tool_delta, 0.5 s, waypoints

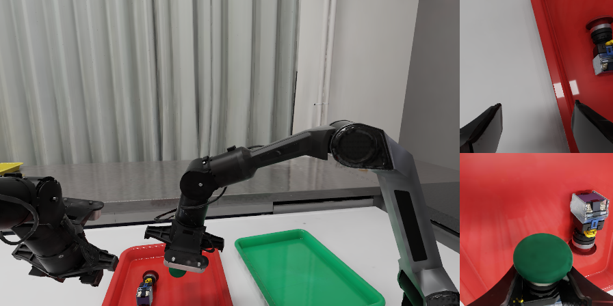R -107 340 472, -25 94 23, -97 -24 -7, 26. L -272 309 398, -12 86 50, 99 14 -2, 57. Camera 434, 0 21 98, 100 0 0

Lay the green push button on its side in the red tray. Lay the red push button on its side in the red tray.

R514480537513500489474 L500500500500500500501
